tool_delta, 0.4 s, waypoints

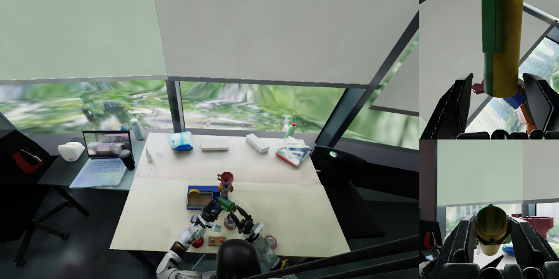R 105 757 333, -58 -50 64, 74 0 67, 29. L 51 794 388, 61 -56 56, 65 76 4, 45. Camera 1016, 0 71 70, 100 0 0

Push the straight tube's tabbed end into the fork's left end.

R500500500500500500471 L498501512499499498499
